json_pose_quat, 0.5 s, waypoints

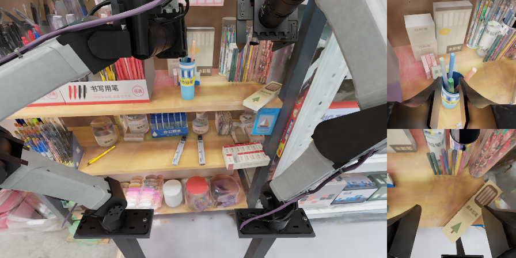R 275 -173 420, 84 1 -55, 1 -100 0, 87. L 251 33 432, 96 -27 -9, -26 -96 7, 24. Camera -252 -4 561, 78 1 -63, 0 -100 -1
{"right": {"position": [0.275, -0.173, 0.420], "rotation": [0.001, -0.879, -0.004, -0.476], "gripper": 0.087}, "left": {"position": [0.251, 0.033, 0.432], "rotation": [0.116, 0.733, -0.072, 0.666], "gripper": 0.024}}

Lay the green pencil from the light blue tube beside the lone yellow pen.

{"right": {"position": [0.275, -0.173, 0.421]}, "left": {"position": [0.251, 0.032, 0.432], "rotation": [0.117, 0.733, -0.071, 0.666], "gripper": 0.001}}
